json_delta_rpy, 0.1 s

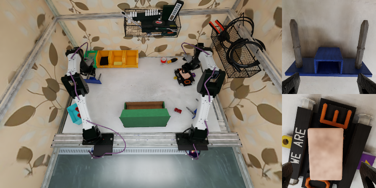R 516 -352 88, 23 11 -97, 41 -91 0, 80. L 487 438 89, 8 0 -100, -12 -99 -1, 71. Camera -114 -4 840, 49 3 -87, 0 -100 -4

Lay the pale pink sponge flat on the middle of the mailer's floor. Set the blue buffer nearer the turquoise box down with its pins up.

{"right": {"position": {"x": 0.7, "y": 0.6, "z": -5.6}}, "left": {"position": {"x": 0.0, "y": 0.4, "z": -6.1}, "grip": 0.79}}
